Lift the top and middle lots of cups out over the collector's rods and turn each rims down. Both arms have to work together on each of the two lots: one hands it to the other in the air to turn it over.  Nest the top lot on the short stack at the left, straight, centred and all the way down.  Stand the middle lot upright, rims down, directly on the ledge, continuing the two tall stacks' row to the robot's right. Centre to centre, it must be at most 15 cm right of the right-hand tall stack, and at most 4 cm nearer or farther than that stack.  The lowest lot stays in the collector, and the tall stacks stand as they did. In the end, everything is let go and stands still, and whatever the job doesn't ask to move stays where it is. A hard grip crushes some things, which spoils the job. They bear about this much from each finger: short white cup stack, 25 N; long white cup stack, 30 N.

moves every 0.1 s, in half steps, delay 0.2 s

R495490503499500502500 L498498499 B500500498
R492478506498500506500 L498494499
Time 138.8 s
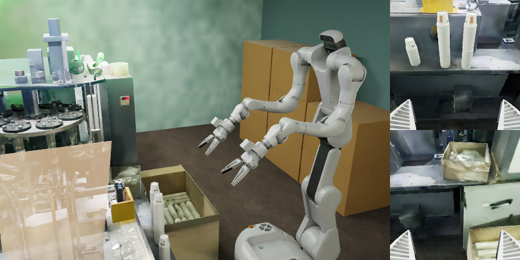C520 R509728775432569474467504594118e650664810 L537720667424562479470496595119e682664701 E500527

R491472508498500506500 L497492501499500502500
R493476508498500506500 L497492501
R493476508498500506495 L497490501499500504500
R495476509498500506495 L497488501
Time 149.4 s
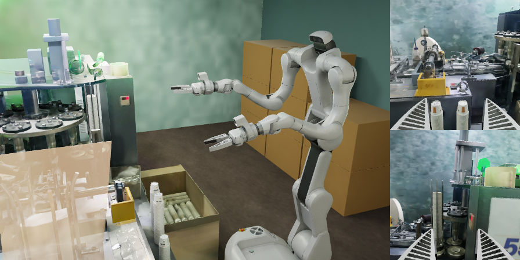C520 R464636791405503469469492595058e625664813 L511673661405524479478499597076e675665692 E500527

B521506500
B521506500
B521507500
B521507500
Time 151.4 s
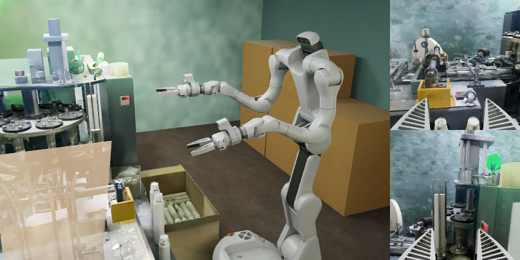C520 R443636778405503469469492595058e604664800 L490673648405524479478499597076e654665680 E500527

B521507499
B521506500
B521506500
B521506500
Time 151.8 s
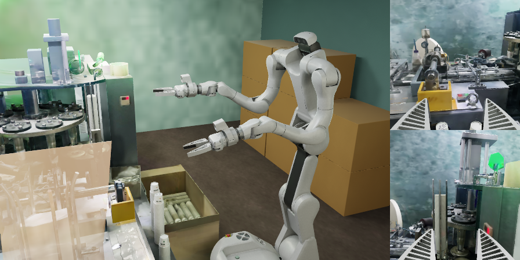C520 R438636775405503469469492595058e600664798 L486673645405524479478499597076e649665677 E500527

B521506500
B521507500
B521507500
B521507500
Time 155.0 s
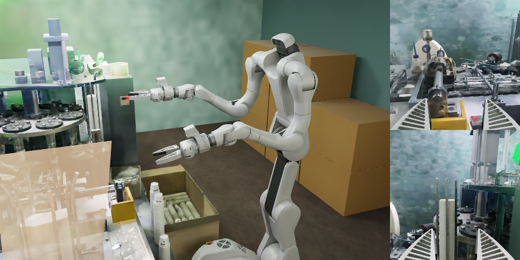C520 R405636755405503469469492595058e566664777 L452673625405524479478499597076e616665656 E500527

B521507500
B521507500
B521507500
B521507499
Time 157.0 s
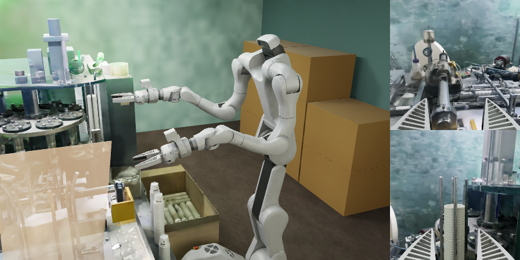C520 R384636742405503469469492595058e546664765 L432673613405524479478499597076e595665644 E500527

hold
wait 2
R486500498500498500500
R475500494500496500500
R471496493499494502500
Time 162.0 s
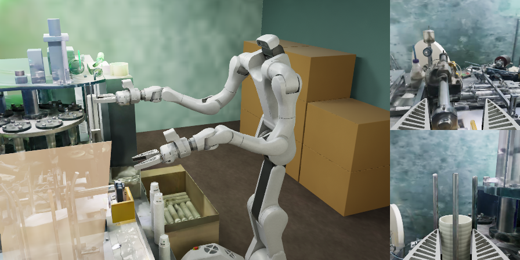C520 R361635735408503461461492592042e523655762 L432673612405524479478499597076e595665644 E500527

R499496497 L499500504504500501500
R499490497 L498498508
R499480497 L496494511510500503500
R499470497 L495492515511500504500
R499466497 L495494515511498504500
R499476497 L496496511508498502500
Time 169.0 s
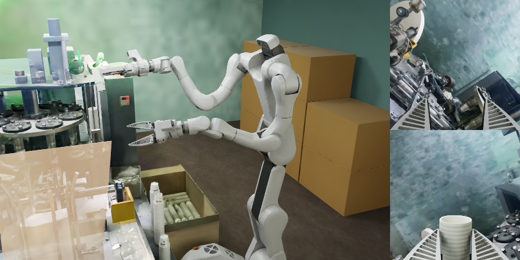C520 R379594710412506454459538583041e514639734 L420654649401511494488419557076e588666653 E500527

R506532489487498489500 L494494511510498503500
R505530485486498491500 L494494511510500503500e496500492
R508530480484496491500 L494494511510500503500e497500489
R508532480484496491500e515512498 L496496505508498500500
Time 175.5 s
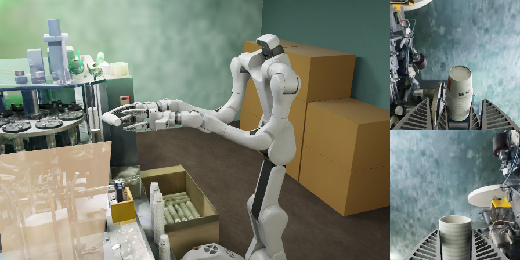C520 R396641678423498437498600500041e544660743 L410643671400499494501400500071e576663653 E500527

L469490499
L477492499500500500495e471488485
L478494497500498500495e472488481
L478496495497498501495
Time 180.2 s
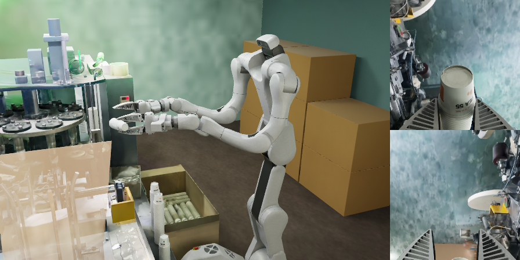C520 R398641688422498437495600502062e546662749 L408645659400502495498400509049e574660640 E500527

R499506516508502502500 L520516483495502496500
R497510518508502502500 L520516483493502496500
R498510518510502503500 L520518483494502494500
R498508518509502505500 L521518481494502494500
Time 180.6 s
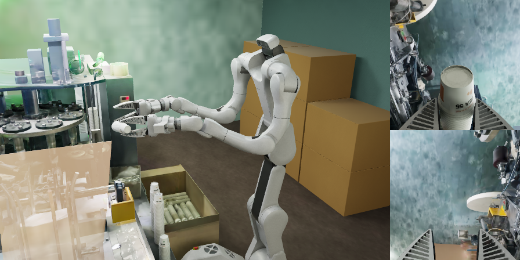C520 R397641690422499437494600506062e546663751 L411647655400504495496401513049e578660636 E500527

R499506516507500504500 L517514485495504496500
R497508516507500504500 L517514485495504496500
R495510515508502502500 L520516483493502496500e524502491
R493510515510502503500 L520516483493502496500e525502493
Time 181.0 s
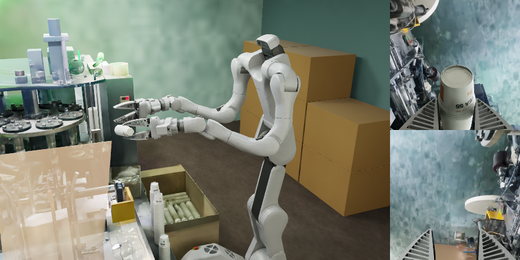C520 R397642693422499438491599510062e545663753 L415649651400506496493402518049e582660632 E500527

R495510515510502503500 L521518486493502496500
R495508515509502505500 L520516483493502496500
R496504513509502505500 L521516481493502496500
R496508513509502505500 L520516483495502496500
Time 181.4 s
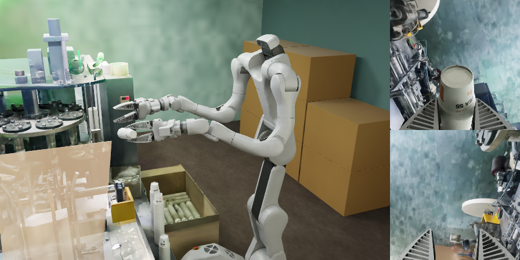C520 R396643695421501439489598516062e545663755 L419652647400509497491403522049e586660630 E500527

R496508511509500505500 L519516487495502496500
R497508510507500504500 L519516485495502496500
R497510510510502503500 L520516483495502496500
R496510511510502503500 L520516483493502496500
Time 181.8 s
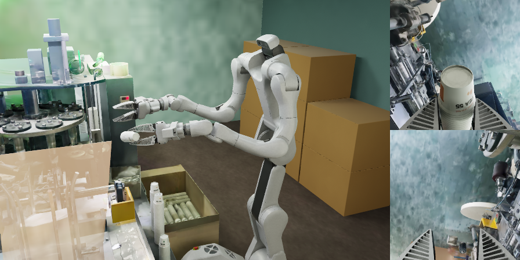C520 R395643697421501439485597520062e544663757 L423654643401511497489404527049e590660627 E500527

R496508511509502505500 L519516485493504496500
R496508511509500505500 L520516483493504496500
R497510510510500503500 L520516483495502496500
R497510510510502503500 L521514486495502496500
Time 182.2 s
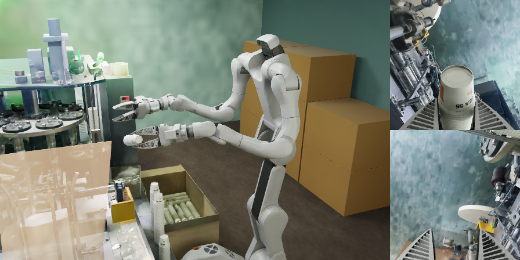C520 R394644699420502440483595526062e544663759 L427656639401513498487406531049e594658623 E500527

R498508508507502504500 L519514487495502496500
R498504508507500504500 L519514487495502496500
R496508511510500503500 L519516485495504494500
R496510511510502503500 L520516483494504494500
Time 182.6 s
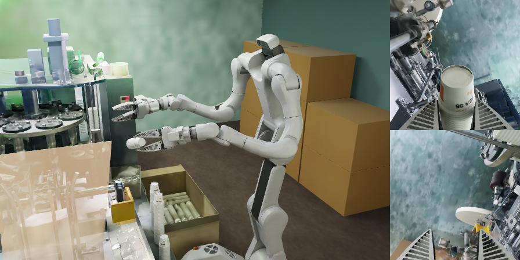C520 R393645701419502441481593530062e544663760 L431659636401515498485408535049e599657620 E500527

R495508509509502505500 L520516483493502496500
R497504510509500505500 L521516486493502496500e521494494
R496508511509502505500 L521514486493502496500
R496510511509502505500 L519514485493502496500
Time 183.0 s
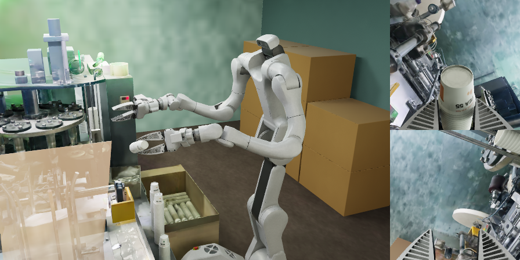C520 R392645703419503442478591535062e543663762 L435661632402518498483410540049e602655617 E500527

R497510510508500502500 L517514485495502496500
R496510511508500502500 L519514485495502496500
R497508510509502505500 L519514487495504496500
R494508511509502505500 L519514485495504496500
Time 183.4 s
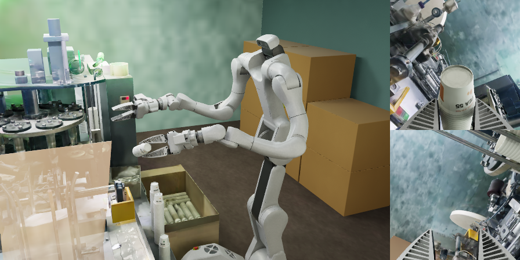C520 R392646704418504442476589540062e543663764 L438663628402520498481412544049e606653615 E500527

R497508510508502502500 L519514485493502496500
R496508511510502503500 L521514488493502496500
R496508511509502505500 L521514486493504496500
R496508511509500505500 L520516483493504496500
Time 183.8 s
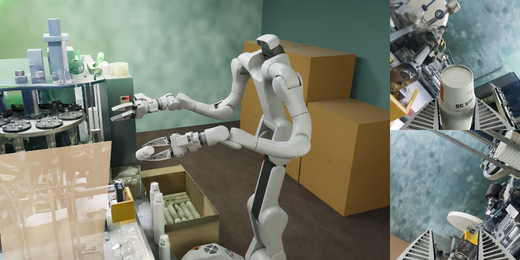C520 R391647706418505443474586545062e542663766 L442666624403523498479415548049e610650613 E500527

R497508510507500504500 L518514489494502498500
R497510510508502502500 L518512489494502498500
R497510510510502503500 L520512483495502496500
R496510511510502503500 L520512483495502496500
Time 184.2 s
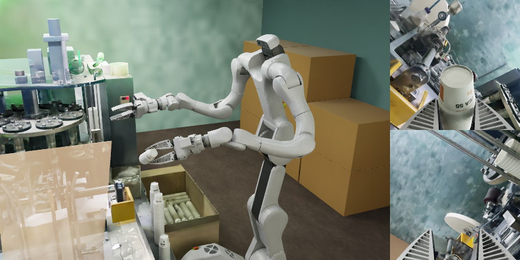C520 R390647708417505444472582549062e542663767 L446668620403525498478418552049e614648610 E500527

R496508511509502505500 L519514487495504496500
R497506510509500505500 L519514487495504496500
R496508511509500505500 L519516485493502496500
R496510511510502503500 L521518486493502496500
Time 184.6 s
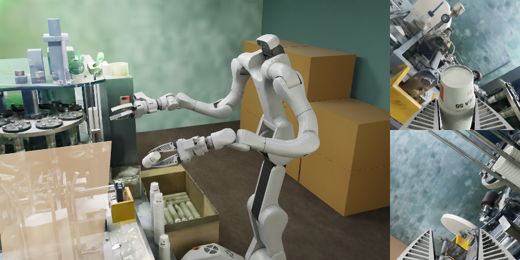C520 R389648710417505445470579554062e542663769 L450670616404527497477420556049e618645608 E500527

R497510510508502502500 L519512487495502496500
R497510510508502502500 L519512487495504496500
R496508511509502505500 L519512487495504496500
R496510511509502505500 L521516486495502496500e516492501
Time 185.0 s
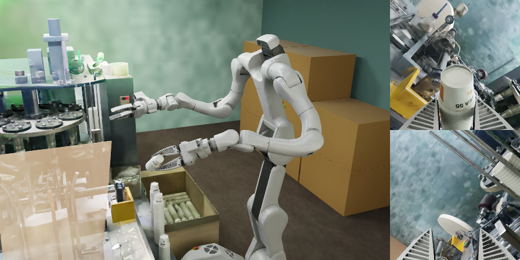C520 R388648712416506446468575558062e542663771 L454672612404529497475424560049e621642607 E500527

R496510511507500504500 L522518484495502496500e518494502
R497510510508500502500 L519518485493502496500
R496512511510502503500 L520518483493502496500
R496510511510502503500 L520516483493502496500
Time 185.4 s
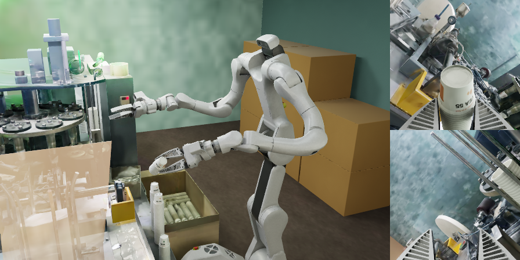C520 R387649713416506447466571561062e542663772 L458674609405531497474427563049e625640606 E500527

R496508511509502505500 L520516483495502496500
R497508510509502505500 L519516485495504496500
R497512510508502502500 L520518483493502496500
R496510511508500502500 L521518481494502494500
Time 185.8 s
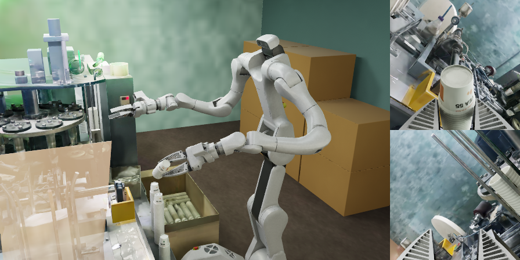C520 R386649715415506448465567566062e541662774 L461676605406533496473430566049e627637605 E500527

R496510511509500505500 L520516483493502496500
R496510511509502505500 L520516483495502496500
R497510510510502503500 L520518483495502496500
R497510510510502503500 L521516481493502496500
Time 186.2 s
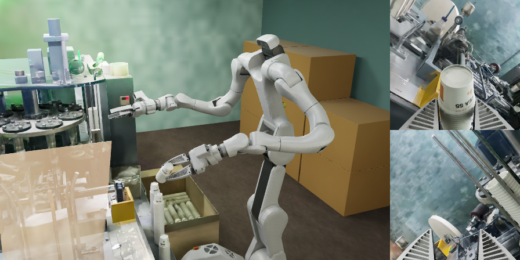C520 R385650717414506449463562569062e541662775 L465679601406535495472434570049e630634604 E500527

R496508511508502502500 L519516485493502496500
R496508511507500504496 L519516485495502496500
R496510511509500505500 L520518483495504494500
R496512511510502503500 L521518481494502494500
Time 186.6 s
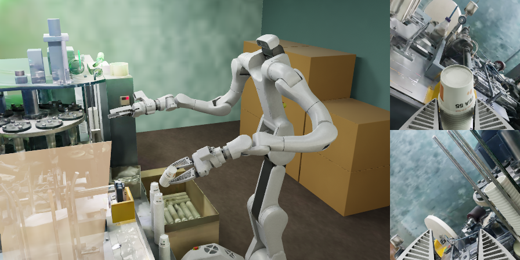C520 R385651719414507450463558572062e541662776 L469681597407537494471438573049e633631604 E500527

R497510510510502503500 L520518483493502496500e511496504
R496510511509502505500 L520516483493502496500e513496506
R496510513509502505500 L520516483495502496500
R496512511508502502500 L520518483495502496500
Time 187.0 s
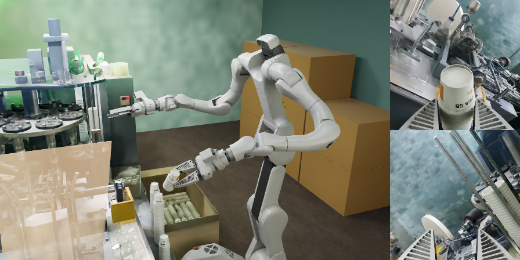C520 R384651721413507451461553576058e541662778 L473684593408539494470443576049e635629604 E500527

R497510510508500502500 L519518485495502496500
R497510510508500502500 L519518485495502496500
R496508511509502505500 L519520485493502496500
R497508510509502505500 L519522485494502494500
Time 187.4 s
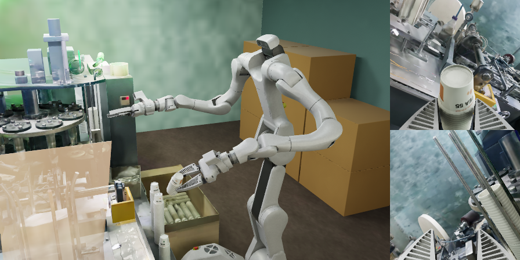C520 R383652723413507452461548578058e541661779 L477686590409541493470446579049e637628604 E500527

R497510510509502505500 L517522485493502496500
R496510511510500503500 L517522485493502496500
R496510511510500503500 L517522485493502496500
R496510513511502506500 L516518482493502496500
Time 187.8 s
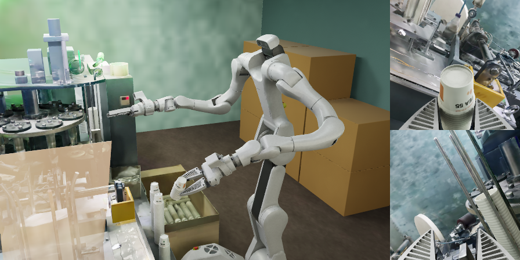C520 R382653725412506453460543581058e541661780 L481690587410543492469452582049e639626604 E500527

R498508508507502504500 L510510488
R498508508506500502500 L509512490494502498500
R498510508508500502500 L509520490492502498500
R496510511509502505500 L512526487492502498500
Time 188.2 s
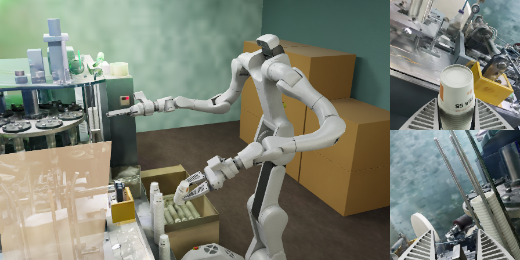C520 R381653727411506454460537583058e541661782 L484693584411546491469456584049e639624603 E500527

R496508511509502505500 L512524489493502496500
R496508511509500505500 L512524489493500496500
R497510510511500504500 L514526490493502496500e503506505
R496510511511502504500 L514526488492502498500
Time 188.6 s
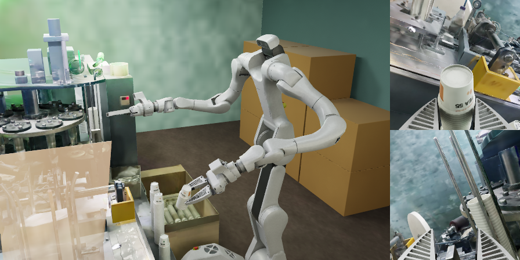C520 R380654729411506455459532586058e541660783 L486698582413547489469461587049e640624603 E500527

R496508511509502505500e501502496 L511528491495502496500
R494508513509502505500 L508528496495500496500
R496506513507502504500 L506526495492500498500
R495504515507502504500 L504524493492500498500
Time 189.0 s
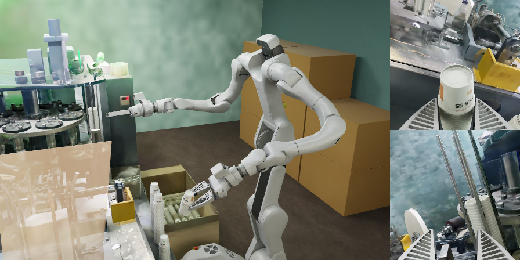C520 R379655730410506456459525588058e540660783 L489704580414550488469467589049e640625604 E500527

R496504513509502505500 L505524491492500498500
R494508511510502503500 L506524489492502498500
R495508509510500503500 L505524491492502498500
R497506510507500504500 L502516494494502498500
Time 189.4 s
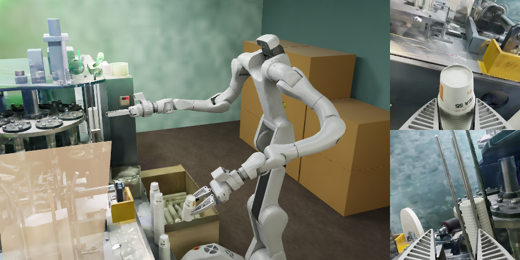C520 R378656733410505457459519589058e540660784 L491710580415551486468473591049e639626604 E500527

R495502509507502504500 L499516496494502498500
R495504509507502504500 L500520494492500498500
R494504511509502505500 L502524494492500498500
R494502511509502505500 L502524492492502500500
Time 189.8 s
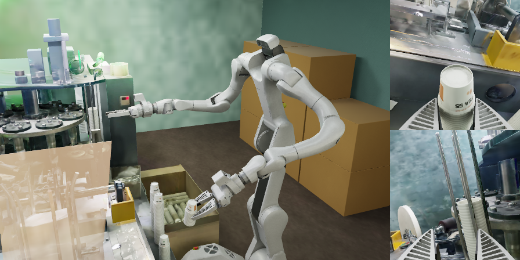C520 R377657734409505458459514590058e540660785 L493715579417553485469478592049e638626604 E500527

R495502509509500505500 L502524492492502500500
R495502509509500505500 L502522494494500498500
R495502509509500505500 L502522494494500498500
R496502507507502504500 L502522492492500498500
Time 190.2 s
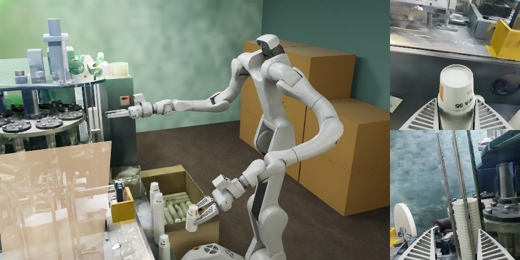C520 R376657736409505459460508591058e540659785 L494721578418554483470483594049e637628604 E500527

R496502507507502504500 L500520492494500498500
R495502509507502504500 L500516494494500498500
R495502509506502502500 L500514494494502500500
R496502507506500502500 L499514496e498514508
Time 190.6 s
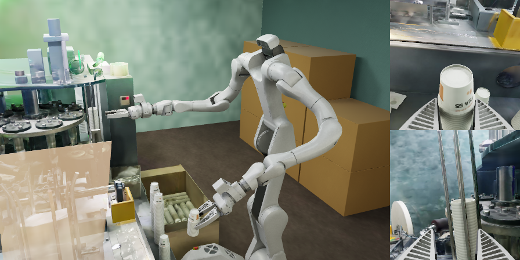C520 R376658738408504460460503592058e540659786 L496726578419556481470488595049e636629605 E500527

R496502507505500504500 L499512497498500499500e498514508
R496502505505500504500 L498512499498500499500
R497502503 L500514500496500499500
R497500501504500501500 L501510498
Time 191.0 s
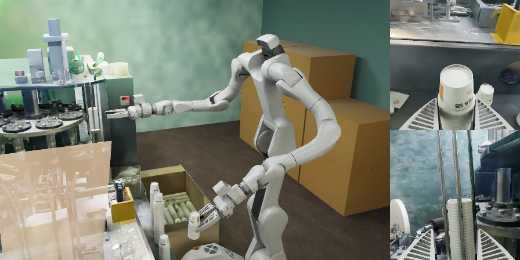C520 R375658739408503461461499592058e539659787 L496728577419555480470491595049e636631606 E500527

R497500501506500502500 L497506495498500499500
R497500501 L497506495
R499502504503502503500 L497506497496502499500
R499502504 L499508497
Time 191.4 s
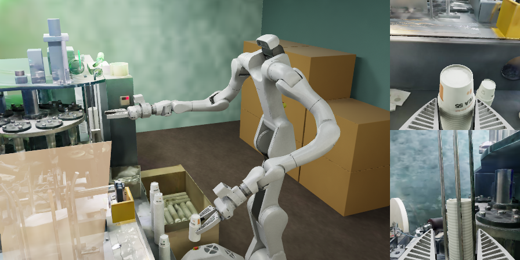C520 R375658740408504461461497592058e539659787 L497731577420556479470493595049e635632606 E500527

R499502504504500501500 L499508497
R496504505 L497506497497500501500
R497504503504500501500 L496506499496500501500
R497502501 L497506497
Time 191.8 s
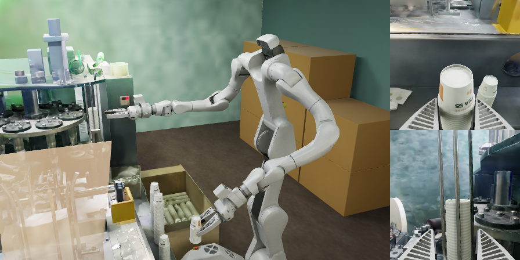C520 R374658741408503461461495592058e539659787 L498733577421557478471495596049e634633606 E500527

R499500502503500503500 L497506497
R499500502506502502500 L499506497498500499500
R500502500
L497500497
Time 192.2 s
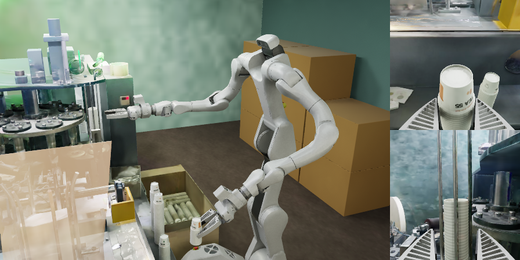C520 R374659741408503462462493592058e539658787 L498735576421557477471497596049e634634606 E500527

R500504500 L496498499
R500504500
R500504500
hold
hold
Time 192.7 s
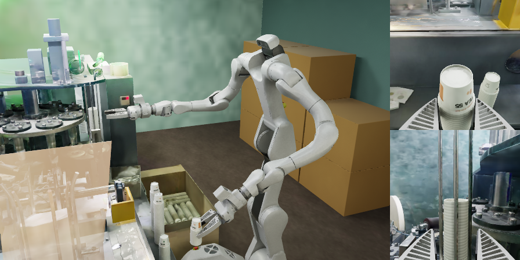C520 R374659741408503462462492592058e539658787 L498735576421557477471498596049e634634606 E500527

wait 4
R496502499 L488500505
R494502498 L477498507
R492500500 L470494509
R492496500 L479494506
R492496498 L481494509
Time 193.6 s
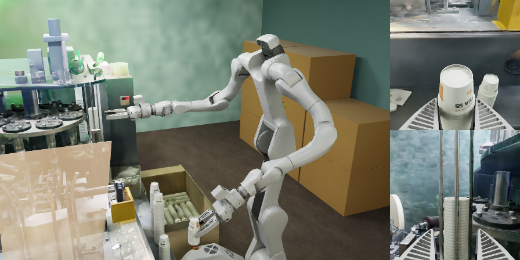C520 R374659741407504462462491592058e538658787 L495735577421557477471498596049e632635606 E500527

R491496495 L476496509
R489496494 L471494512
R489494496 L469494511
R489494494 L469494513
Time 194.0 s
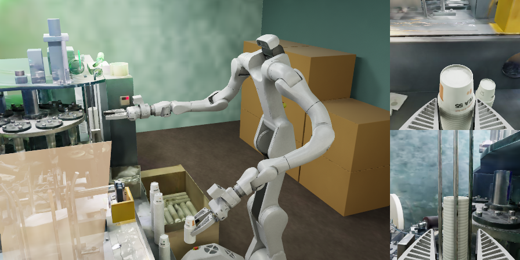C520 R373660741407504463462491592058e537658786 L491734579421557477471498596049e630636606 E500527

R489494494497498501500 L469494511
R490494493 L469492511
R487492494499498502495 L469494511
R488492492499498502495 L469494511
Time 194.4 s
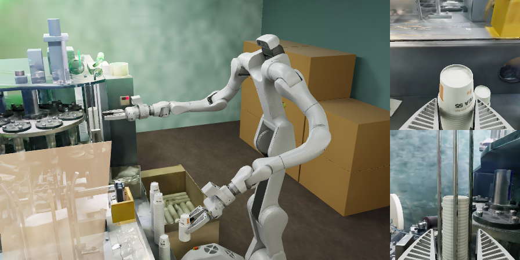C520 R371660741407504462462492592058e536658785 L486733581421557477471498596049e626638606 E500527

R487492494 L470494509
R487492494 L470494509
R487492494 L470494509
R486492491 L470496507501500498500
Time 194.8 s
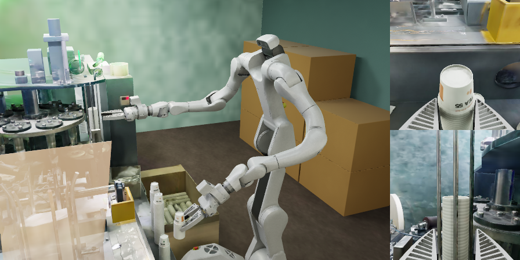C520 R369660740408504462462492592053e534657784 L480732583421557477471498596049e622640606 E500527

R486492491 L470496507
R491492495 L482498505
R491492495 L483500507
R492494493 L481504509
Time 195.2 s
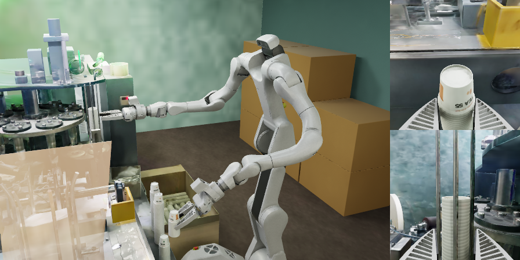C520 R367660739408504462462492592053e532657783 L475731585421557477471498596049e618642606 E500527

R490492493 L477504507
R489492494 L477502505
R491492495 L480502504
R492492493 L482502505
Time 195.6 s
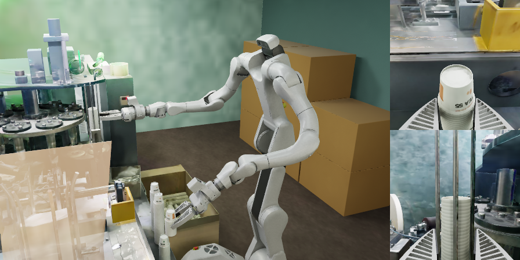C520 R366660739408504462462492592053e531657782 L471731587421557478471498596049e615643606 E500527

R494492494 L484502503
R494492494 L486502504
R493492496 L486502504
R493492496 L488504505
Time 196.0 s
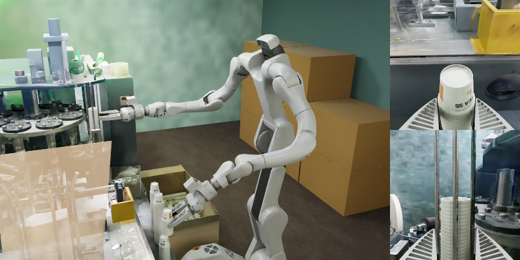C520 R364660738408504462462492592053e529656781 L467731588421557478471498596049e612645607 E500527

R493492496 L491502503
R495494494 L493502502
R494494494 L496506501
R492494493 L496512501
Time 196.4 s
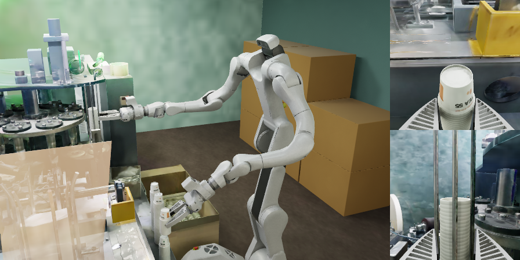C520 R364660738408504462462492592053e529656780 L465731589421557478471498596049e610645607 E500527

R492492493 L496512501
R492492493 L495508503
R490492493 L493506502
R490492493 L492508504
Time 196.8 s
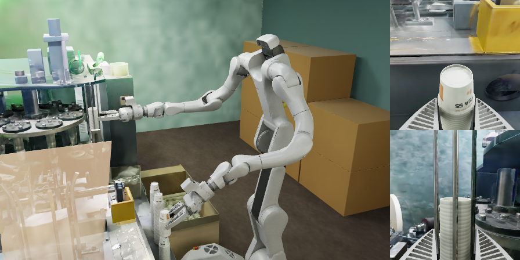C520 R363660737408504462462492592053e527656779 L465733589422558477471498596049e609646607 E500527

R490490493 L492506504
R490492493 L492506504
R491492495 L493506502
R495492496 L495502503
